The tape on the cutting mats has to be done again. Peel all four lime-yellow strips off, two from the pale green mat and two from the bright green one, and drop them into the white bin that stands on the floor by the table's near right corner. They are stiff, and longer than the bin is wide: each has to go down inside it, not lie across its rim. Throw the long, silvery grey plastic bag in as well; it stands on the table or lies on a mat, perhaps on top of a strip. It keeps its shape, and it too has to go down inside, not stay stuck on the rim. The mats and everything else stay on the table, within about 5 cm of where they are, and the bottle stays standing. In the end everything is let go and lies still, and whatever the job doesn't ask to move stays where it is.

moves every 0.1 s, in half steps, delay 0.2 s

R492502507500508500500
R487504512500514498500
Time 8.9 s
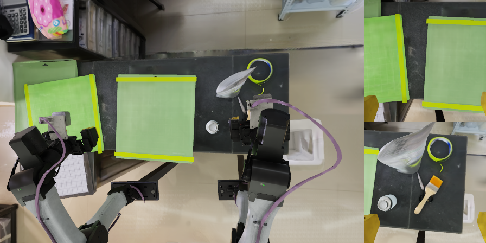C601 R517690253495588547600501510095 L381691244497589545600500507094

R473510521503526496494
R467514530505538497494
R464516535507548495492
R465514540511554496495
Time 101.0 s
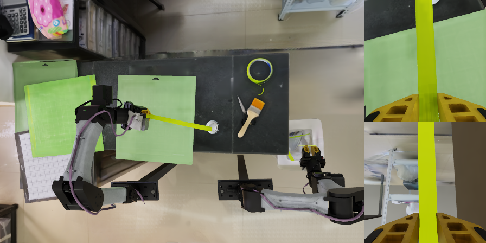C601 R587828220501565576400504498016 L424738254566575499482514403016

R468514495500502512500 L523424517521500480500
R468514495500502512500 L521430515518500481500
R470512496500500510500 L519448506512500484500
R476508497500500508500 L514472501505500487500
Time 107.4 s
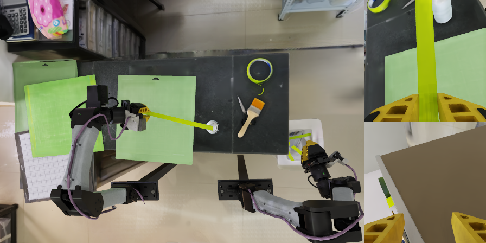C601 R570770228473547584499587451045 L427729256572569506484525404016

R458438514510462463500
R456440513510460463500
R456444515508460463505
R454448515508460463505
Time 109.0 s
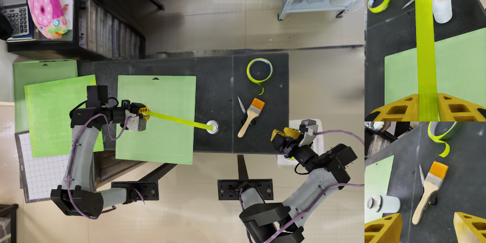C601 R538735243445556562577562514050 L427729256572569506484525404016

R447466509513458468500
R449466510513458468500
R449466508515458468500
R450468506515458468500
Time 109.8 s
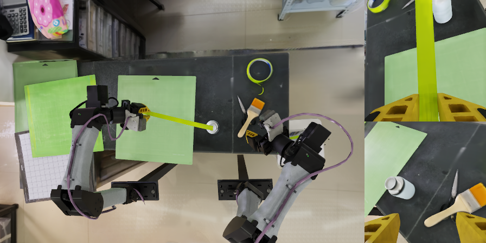C601 R516724245436564543573533559054 L427729256572569506484524404016

R453464498521460470500
R454464496520460472500
R456462497522460472500
R458460495524462472500
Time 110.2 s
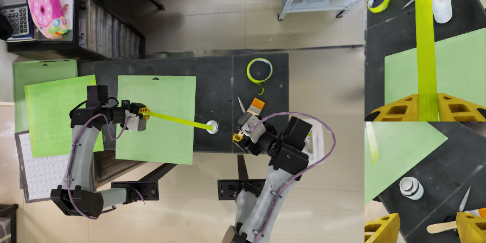C601 R506718244436568535560516578054 L427729256572569506484524404016

R460456496527462471500
R460454494527464471500
R462452496528464471500
R464454499528466471500
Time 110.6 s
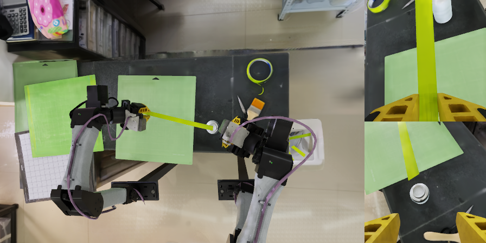C601 R496712242436571529541500591054 L427729256572569506484524404016

R472474506523474476500
R481492514516486481500
R490504520511494486500
R493506525511498488500
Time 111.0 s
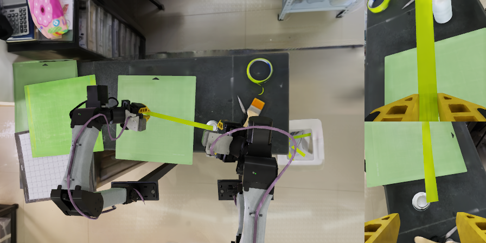C601 R488705239438575525521485597054 L427729256572569506484524404016

R494506527510500490500
R492506527510502492500
R493508525510504492500
R493508525508504493500
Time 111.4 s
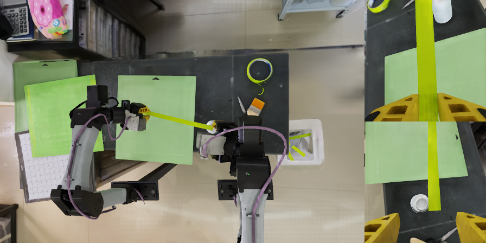C601 R485706239440576524514481597054 L427729256572569506484524404016

R499506524507506495500
R505502526505506495500
R507502524505508497500
R506502522505506497500
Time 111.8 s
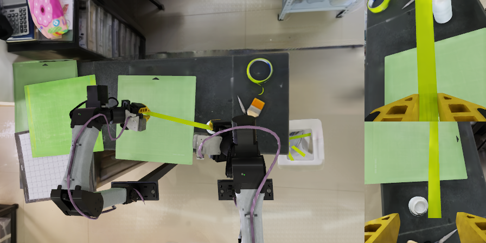C601 R483707239441577524512479597054 L427729256572569506484524404016

R506502522505506497500
R506502522503506496500
R505502517503506496500
R503502513
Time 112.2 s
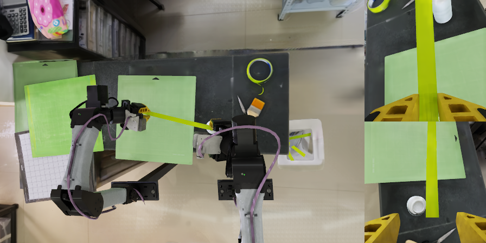C601 R483707240442577526512477597054 L427729256572569506484524404016

R502502509
R501502504
hold
hold
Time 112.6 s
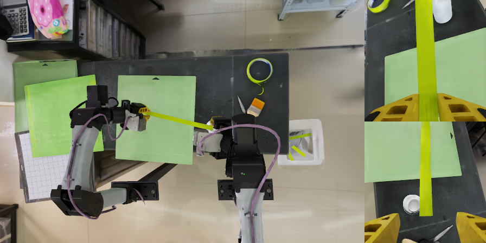C601 R484707242443577528514476596054 L427729256572569506484524404016

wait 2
R495512503
R491524504
R484546509
R483554513
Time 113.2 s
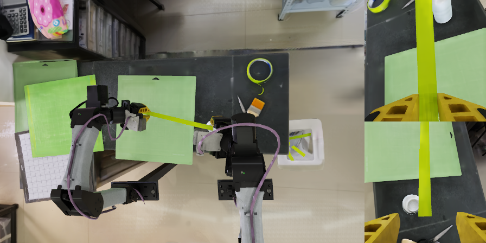C601 R484708243443578528514476596054 L427729256572569506484524404016

R487544516
R486532519506504501495
R485526521506504501495
R484524519506502501491
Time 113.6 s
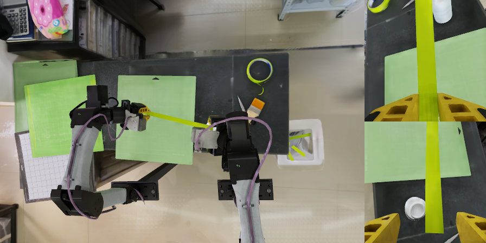C601 R481716243443578525513479597054 L427729256572569506484524404016

R486520518504502501494
R489518514
R489516512
R492516511
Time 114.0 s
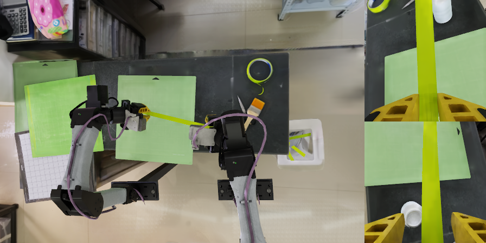C601 R478720245443578527514477596045 L427729256572569506484524404016

R490516510
R492518509
R494514507500502500495
R499508506502502500495
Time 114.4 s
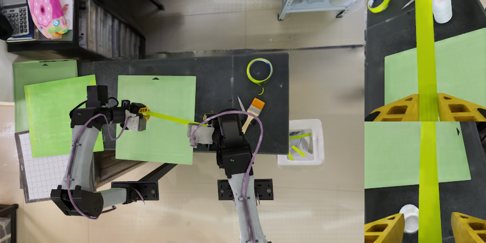C601 R477722246443578527514477596045 L427729256572569506484524404016

R499504504502502500490
R500504502500502500490
R500502500500500500490
R500502500500500500490
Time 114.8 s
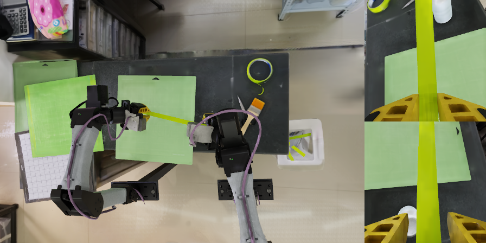C601 R476723247443577528515477596035 L427729256572569506484524404016

R500502500500500500490
R500502500500500500490
R500502500500500500490
R500502500500500500491
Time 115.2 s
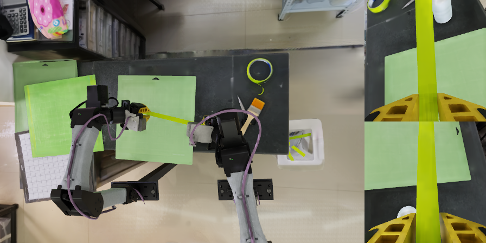C601 R476723247443577528515477596020 L427729256572569506484524404016

R500500500500500500492
R500500500500500500495
R500500500500500500495
R500500500500500500505
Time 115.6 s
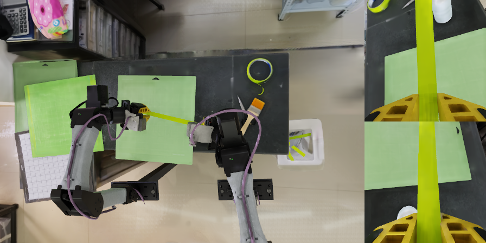C601 R476724247443577528515477596016 L427729256572569506484524404016

hold
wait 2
L500500500500500500527
L500500500500500500527
L500500500500500500516
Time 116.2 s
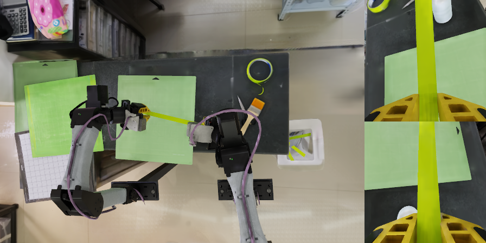C601 R476724247443577528515477596016 L427729256572569506484524404021

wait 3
L494494499
L486486499
R518502502500508500500 L472472498
R536504503500516502500 L457456501
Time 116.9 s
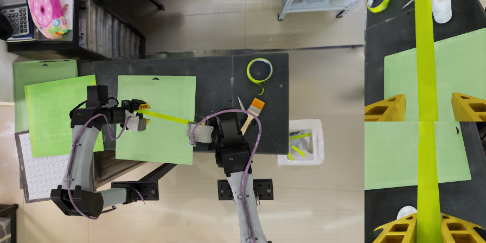C601 R476724247443577528515477596016 L427729256572569505484524404042

R562508505500530502500 L456446503
R580504507501542504500 L462444496
R560498504502532502500 L479460492
R562498505502534502500 L482458490
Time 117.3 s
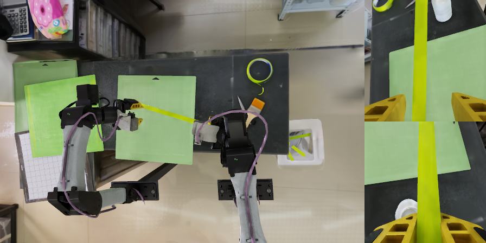C601 R482726247446578532524478595016 L422723256572569507485525404042

R570502506501538504500 L479452492
R559504502501532504500 L480458496
R563500503503536505500 L481456494
R567498504505538503500 L482454490
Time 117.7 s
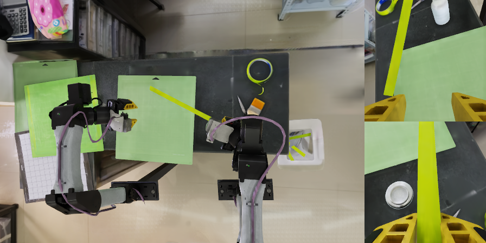C601 R493727248452577542543479588016 L419716256572569506484525405042

R585502503505548505500 L481452492
R591502503505552503500 L481456494
R591500503507552504500 L488472491
R592500501507552504500 L494486491
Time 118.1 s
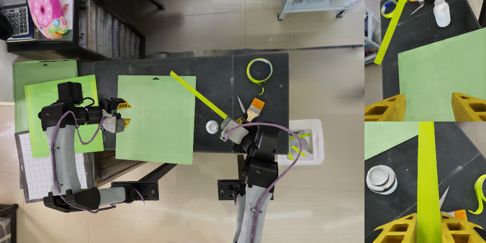C601 R505728247461576552561479576016 L416709256572569506484526405042

R594498499508552502500 L496494489
R595498497508552502500 L496496491
R564496499506536499500 L495496493
R564494495506536499500 L495496493
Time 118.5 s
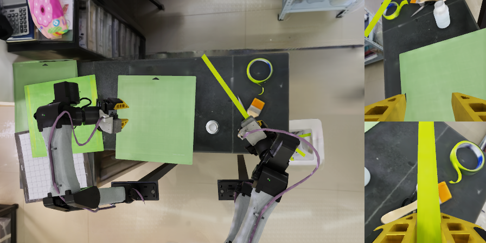C601 R520730247476575562580479556016 L416707256572569506483526405042

R573494493508540500500 L495496495
R565496493506534499500 L497496493
R570498490507536497500 L500498492
R574498487505538497500 L500498488
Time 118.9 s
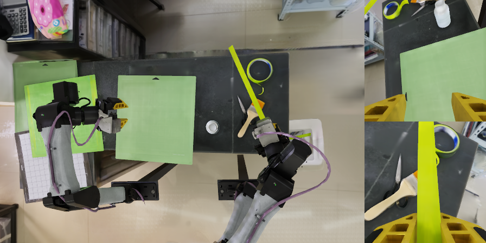C601 R530730245489574567590479538016 L415707256572569507483527405042

R566498487505534497500 L500500488494500499500
R571502484501536496500 L500500488494500499500
R575510481497536495500 L502500488494500499500
R570512480495532497500 L502500488494500499500
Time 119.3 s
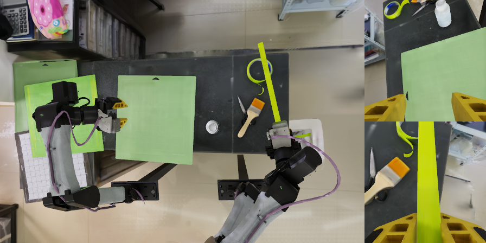C601 R540731243501573568595479521016 L415707257572569507483527405042

R572528478486532497500 L502500488494500499500
R570538480478528497500 L502500488494500499500
R563534482478524497500 L502500488494500499500
R565538483470518496500 L502500488494500499500
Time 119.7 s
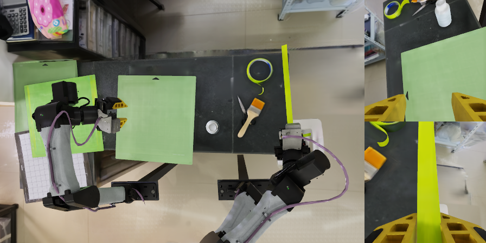C601 R549735240511577563598480507016 L415707257572569507483527405042

R566536487465512493500 L502500488494500499500
R570544488457506491500 L502500488494500499500
R567556483453502492500 L502500488494500499500
R562560476448498493500 L502500488494500499500
